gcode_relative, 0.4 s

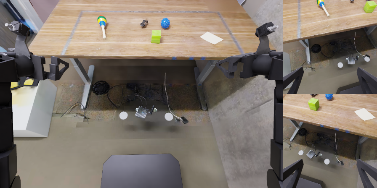R 530 -312 191, 74 20 -64, 26 -97 -1, 99. L 530 309 193, 74 -20 -64, -26 -97 -1, 99. Base. Camera 218 21 513, 50 -3 -87, -2 -100 2

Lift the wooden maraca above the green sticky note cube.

M100 (base) 19.1 -0.6 0.0
